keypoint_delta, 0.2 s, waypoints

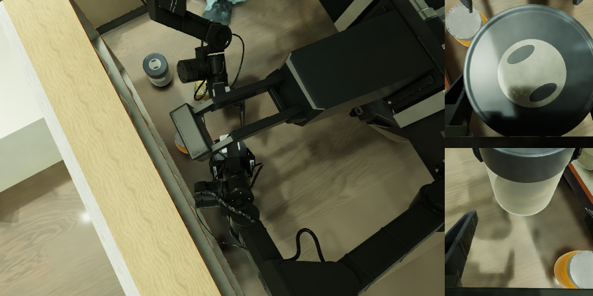R 4 781 199, 13 48 -87, -99 0 -16, 100. L 21 771 123, -9 77 63, 99 -1 16, 87. Camera 1055, 0 98 18, 100 0 0

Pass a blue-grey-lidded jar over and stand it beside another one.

R500500500504500501495500499 L493493505478499498519498505
